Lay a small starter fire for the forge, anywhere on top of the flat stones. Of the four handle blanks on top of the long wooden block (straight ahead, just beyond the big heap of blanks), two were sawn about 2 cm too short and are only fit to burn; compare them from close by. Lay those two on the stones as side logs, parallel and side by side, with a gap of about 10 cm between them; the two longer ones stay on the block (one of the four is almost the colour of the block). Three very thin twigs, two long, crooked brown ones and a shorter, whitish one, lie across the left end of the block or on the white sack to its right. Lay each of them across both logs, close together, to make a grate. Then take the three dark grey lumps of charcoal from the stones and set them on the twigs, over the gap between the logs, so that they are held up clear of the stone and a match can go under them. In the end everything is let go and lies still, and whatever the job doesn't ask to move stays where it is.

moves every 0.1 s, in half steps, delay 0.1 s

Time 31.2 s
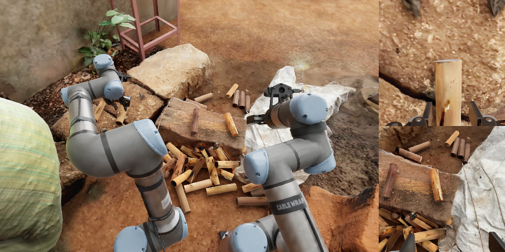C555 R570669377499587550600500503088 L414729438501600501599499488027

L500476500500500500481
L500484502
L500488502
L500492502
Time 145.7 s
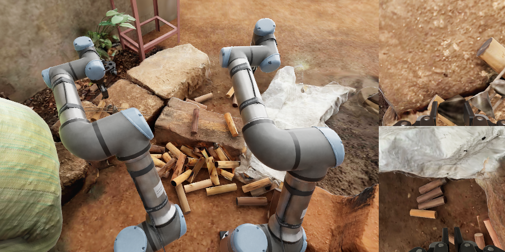C555 R582692470513596526448529420011 L390722452500600500547500412034

L478488430500552500490
L483490441500542500490
L488494457500532500490
L491496471500520500490
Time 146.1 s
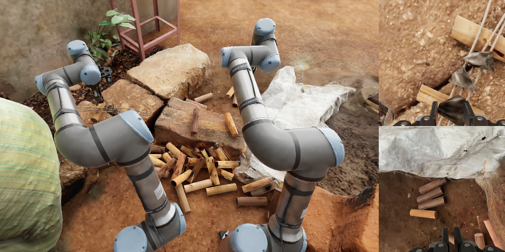C555 R582692470513596526448529420011 L388721444500600500526500404034

L494498482500512500490
L497498490
L497498494
hold
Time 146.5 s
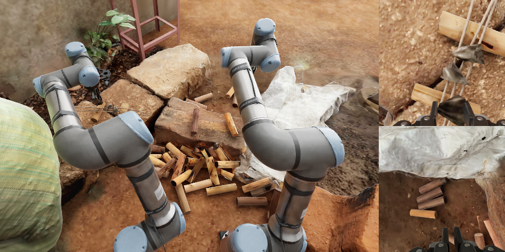C555 R582692470513596526448529420011 L388720442500600500523500403034

hold
hold
L500512500
L500524500
L500534500
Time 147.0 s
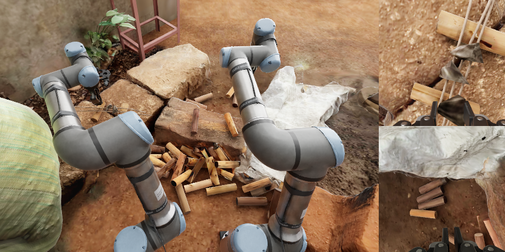C555 R582692470513596526448529420011 L387721442500600500523500403034

L500544502
L500550502
L500552502
L500550502
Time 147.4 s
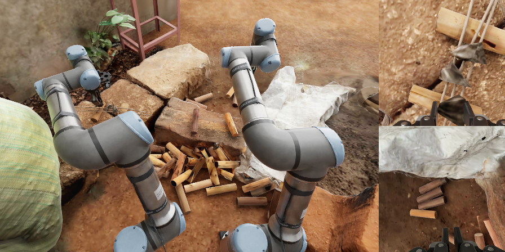C555 R582692470513596526448529420011 L387725442499600500523500403034

L500542500
L502538500
L502528500
L502520502
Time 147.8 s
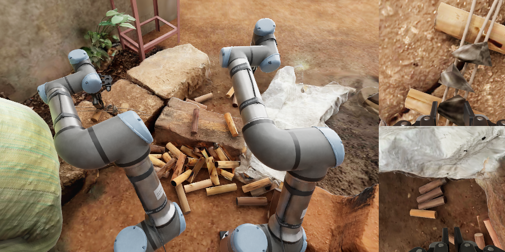C555 R582692470513596526448529420011 L387730442499600500523500403034

L500514502500500498514
L500508502500500498507
L500506502500500500507
L500506502498500500507
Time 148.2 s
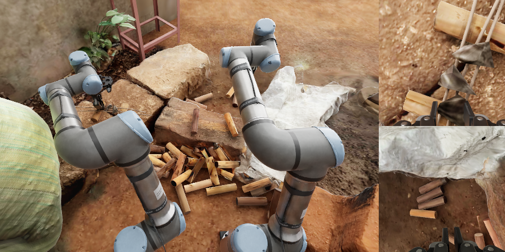C555 R582692470513596526448529420011 L387731442500600500522500403035

L500506502498500500505
L500506502
L502504502
L502504502
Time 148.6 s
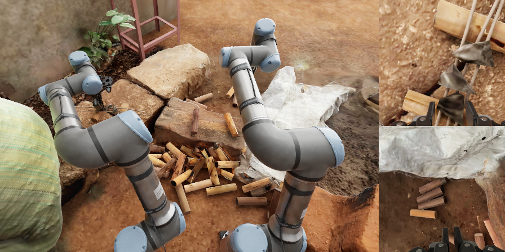C555 R582692470513596526448529420011 L387731442500600500522500403041

L502504502
L502504502
L502504502
L502504502
hold
L500490502
L500476500
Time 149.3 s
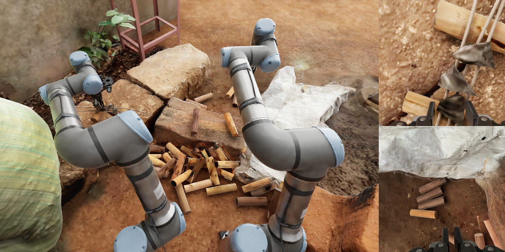C555 R582692470513596526448529420011 L387731442500600499522500403041

L500464500500500500540
L500456500500500500540
L500450500502500500540
L500456500502500500540
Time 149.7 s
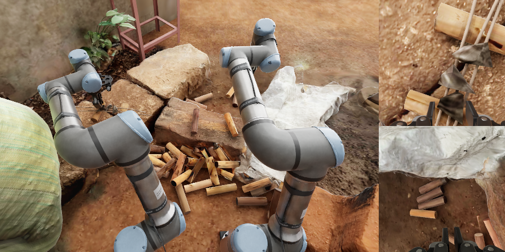C555 R582692470513596526448529420011 L387728442500600499522499403054

L500460500502500500533
L500462500502500500519
L498470498502500500506
L498478498500500500507
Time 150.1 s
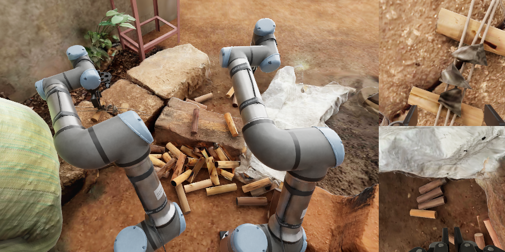C555 R582692470513596526448529420011 L388724442500600500522499403086

L498484498
L498490498
L498492498
L498494498
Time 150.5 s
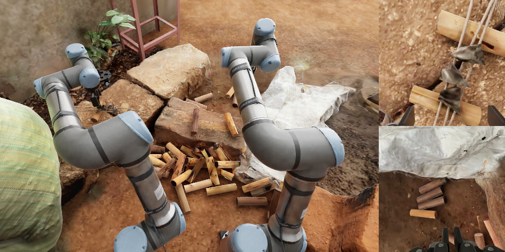C555 R582692470513596526448529420011 L388722442500600499522499403087

L498496498
L498496500
L498496500
L498496500
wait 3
R500500500500500500540 L500488496
R500500500500500500540 L501476494502500498500
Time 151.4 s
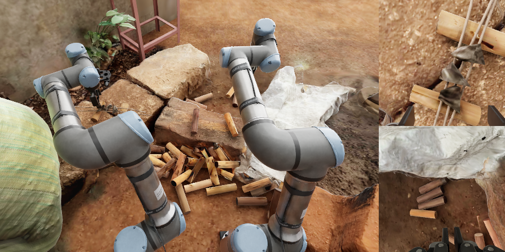C555 R582692470513596526448529420011 L388722442500600499522499403087

R500500500500500500540 L503464492502500496500
R500500500500500500540 L505456491503500494500
R500500500500500500540 L507452491503500494500
R500500500500500500540 L507452491501500494500
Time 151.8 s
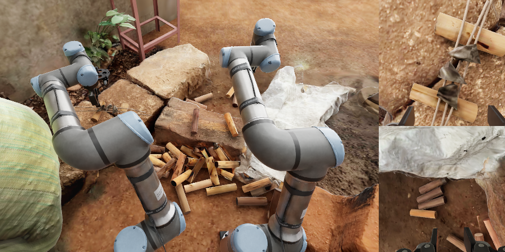C555 R582692470513596526448529420050 L388718441502600500522500403087

R500500500500500500539 L507454491501500494500
R500500500500500500537 L505464493
R500500500500500500532 L505468493
R500500500500500500520 L506470495502500496500
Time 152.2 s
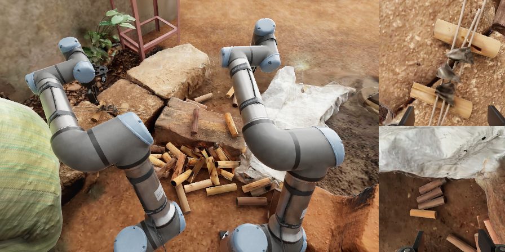C555 R582692470513596526448529420085 L389713440504600500522499403087

R500500500500500500507 L506470495
L506470495
L504470496502500496500
L504472496
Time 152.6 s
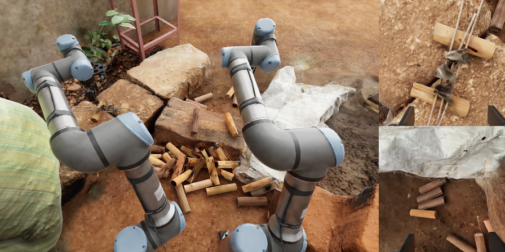C555 R582692470513596526448529420088 L389709439506600501522500403087

L504474496
L504476496
L504478496502500496500
L504482496
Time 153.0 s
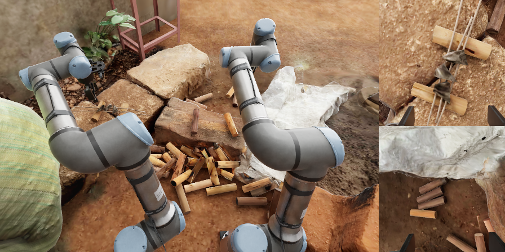C555 R582692470513596526448529420088 L389707439507600501522500403087

L504484498
L502488498
L502488498
L502488498
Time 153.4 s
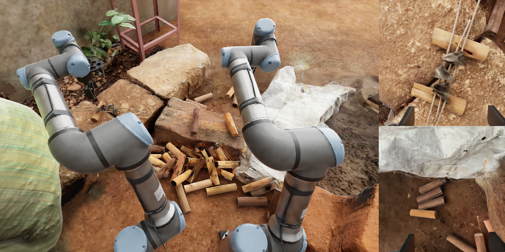C555 R582692470513596526448529420088 L390705439508600502522500403087

L502488498
L502488498
L502490498
L502490498
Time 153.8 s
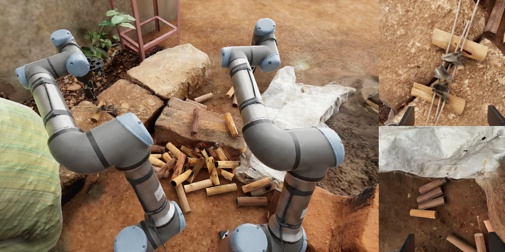C555 R582692470513596526448529420088 L390704438508600502522500403087

L502490500500500498500
L502490500
L502490500
L502492500
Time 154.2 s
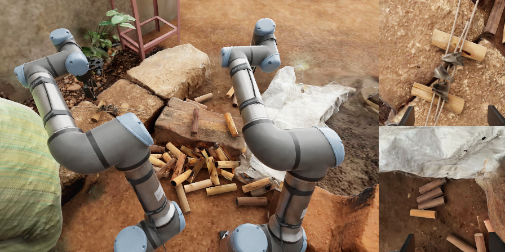C555 R582692470513596526448529420088 L390702438508600502522500403087

L502494498
L502494498
L502494498502500498500
L502494500
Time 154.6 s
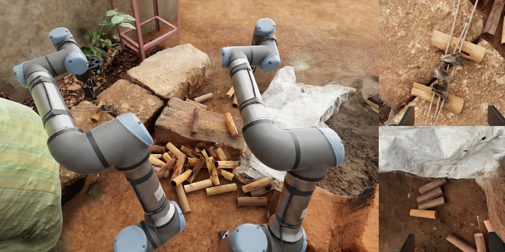C555 R582692470513596526448529420088 L390702438509600501522499403087

L502494500
L502496500
hold
hold
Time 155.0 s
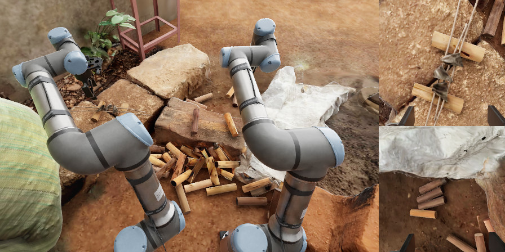C555 R582692470513596526448529420088 L390701438509600502522500403087

hold
hold
hold
hold
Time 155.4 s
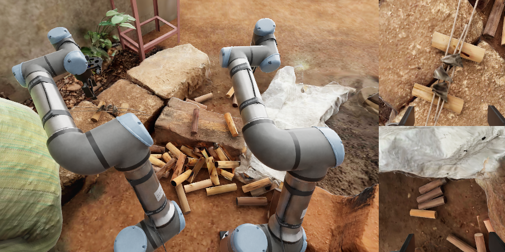C555 R582692470513596526448529420088 L390701438510600502522500403087

hold
hold
hold
hold
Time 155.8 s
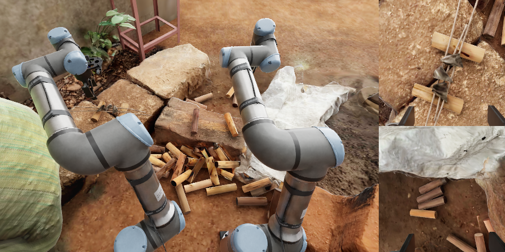C555 R582692470513596526448529420088 L390701438510600502522500403087

hold
hold
hold
hold
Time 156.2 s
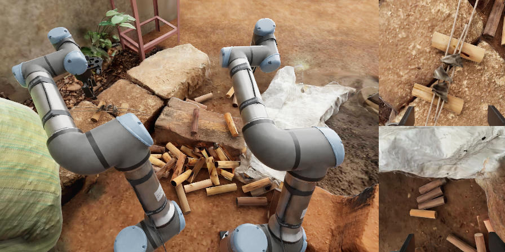C555 R582692470513596526448529420088 L390701438510600502522500403087

done
